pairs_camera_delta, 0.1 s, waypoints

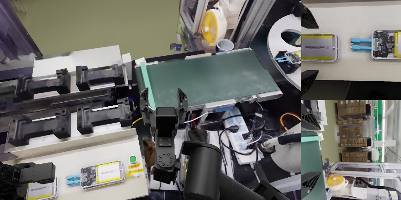R 45 -35 600, 1 -77 64, 100 1 -1, 91. L -366 294 630, 2 52 86, 20 84 -51, 91. Camera 853, 0 -53 -85

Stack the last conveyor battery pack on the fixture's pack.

R: position x=+0 y=+0 z=+1 rotation rx=-0.3 ry=+0.2 rz=-0.1 grip=-1 | L: position x=+0 y=-11 z=-12 rotation rx=+1.0 ry=+0.0 rz=-0.2
